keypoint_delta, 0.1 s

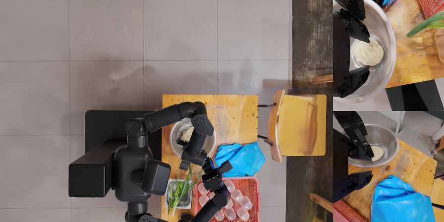R 242 1902 -302, -3 88 47, 56 40 -72, 38. L 144 1958 -233, 2 100 9, -95 -1 32, 82. Camera 1996, 0 100 -2, 100 0 0

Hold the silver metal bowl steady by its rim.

R499500499509504489490492513 L501499498496501500505499497
